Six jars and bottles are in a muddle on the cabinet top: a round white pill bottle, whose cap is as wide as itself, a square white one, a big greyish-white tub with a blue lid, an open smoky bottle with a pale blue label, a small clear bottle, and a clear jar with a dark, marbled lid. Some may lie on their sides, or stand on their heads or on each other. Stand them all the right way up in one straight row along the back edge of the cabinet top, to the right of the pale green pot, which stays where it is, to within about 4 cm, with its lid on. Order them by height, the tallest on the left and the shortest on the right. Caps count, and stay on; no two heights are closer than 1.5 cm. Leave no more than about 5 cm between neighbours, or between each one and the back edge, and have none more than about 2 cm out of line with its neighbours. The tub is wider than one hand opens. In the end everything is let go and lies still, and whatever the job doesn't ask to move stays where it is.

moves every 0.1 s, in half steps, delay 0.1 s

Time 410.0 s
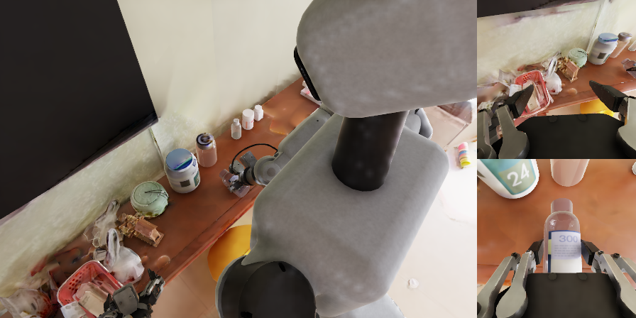C555 R491742392465587535570500571063e586640415 L425686288453559566582501557100e542639197

R500504504
R499498504
R499498504
R499498504
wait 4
R502500501501500498532
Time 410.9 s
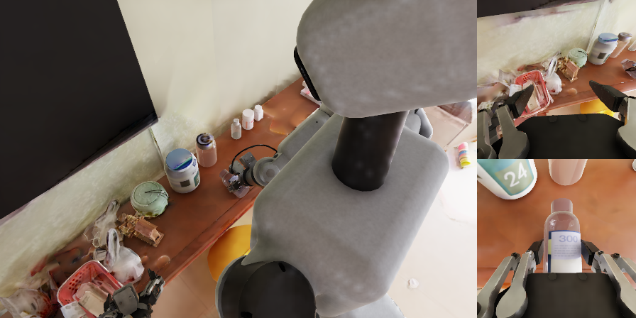C555 R491743392465587535571501570063e586641414 L425686288453559566582501557100e542639197

R502500501501500498532
R498500499500500500528
R498500499500500500511
hold
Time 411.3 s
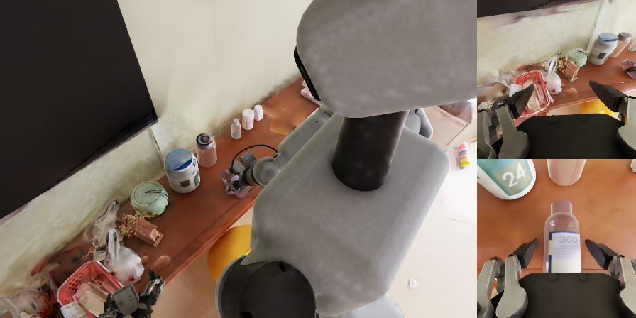C555 R491743392465587536572500570092e586641414 L425686288453559566582501557100e542639197

hold
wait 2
R501498498489500489500
R503496499478500479500
R490486509476500478500
